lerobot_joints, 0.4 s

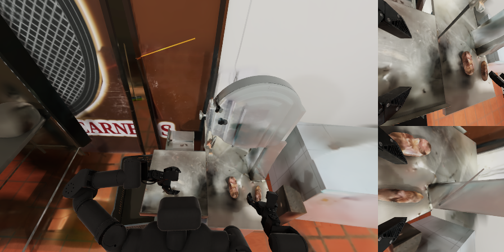R joints 50 -23 -72 -153 -82 65 -14, 292 -460 597, 78 -12 -62, -16 -99 0, 108. L joints 96 123 119 -147 77 69 -13, 322 19 662, 21 -60 -77, -97 0 -25, 102. Camera -72 -46 1602, 67 3 -74, 4 -100 0
{"right_j1.pos": 49.5, "right_j2.pos": -22.9, "right_j3.pos": -72.0, "right_j4.pos": -152.6, "right_j5.pos": -81.8, "right_j6.pos": 65.2, "right_j7.pos": -13.5, "right_grip.pos": 100, "left_j1.pos": 96.3, "left_j2.pos": 123.3, "left_j3.pos": 119.2, "left_j4.pos": -146.7, "left_j5.pos": 77.1, "left_j6.pos": 69.4, "left_j7.pos": -12.9, "left_grip.pos": 95}

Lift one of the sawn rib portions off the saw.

{"right_j1.pos": 51.9, "right_j2.pos": -23.1, "right_j3.pos": -71.3, "right_j4.pos": -152.2, "right_j5.pos": -91.1, "right_j6.pos": 64.5, "right_j7.pos": -26.2, "right_grip.pos": 100, "left_j1.pos": 96.3, "left_j2.pos": 123.3, "left_j3.pos": 119.2, "left_j4.pos": -146.7, "left_j5.pos": 77.2, "left_j6.pos": 69.4, "left_j7.pos": -12.9, "left_grip.pos": 95}
